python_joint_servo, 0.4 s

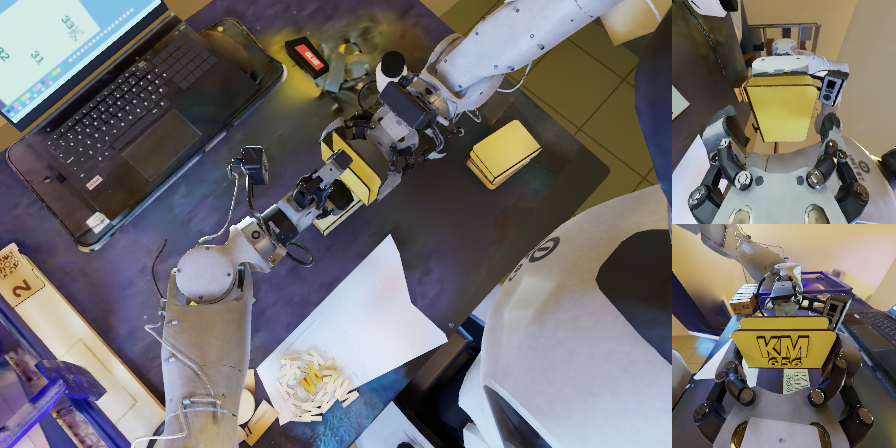R joints -165 56 123 -92 -22 -20 -56, 384 -5 191, 6 100 0, 100 -6 -1, 113. L joints 33 -51 -13 -79 -62 -22 -54, 386 -6 189, -8 -100 -1, 0 -1 100, 103. Camera 180 227 951, 20 -21 -96, -72 -70 0
right.servo_j([-2.882, 0.981, 2.139, -1.607, -0.388, -0.354, -0.969])
right.gripper.move(0.113)
left.servo_j([0.574, -0.893, -0.221, -1.371, -1.074, -0.391, -0.940])
left.gripper.move(0.103)

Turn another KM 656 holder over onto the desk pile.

right.servo_j([-2.629, 1.022, 1.951, -1.717, -0.036, -0.566, -0.656])
right.gripper.move(0.072)
left.servo_j([0.463, -0.707, -0.208, -1.497, -0.830, -0.364, -0.922])
left.gripper.move(0.105)
